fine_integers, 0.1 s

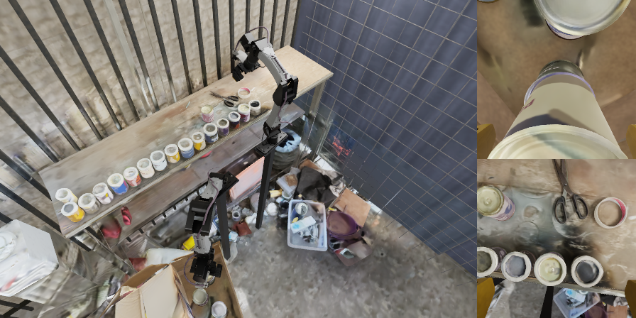R 274 -255 887, 45 0 -89, 1 -100 0, 94. L -207 515 370, -9 13 -99, 82 57 0, 94. Camera -551 646 1816, 40 -42 -81, -72 -69 0
27449,-25488,88653,30539,193,7278,9400,-20727,51465,36973,-13864,-26608,-1124,9400

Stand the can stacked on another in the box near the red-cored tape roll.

27451,-25486,88658,30539,192,7282,9400,-20826,51638,37024,-13960,-26542,-1104,9400
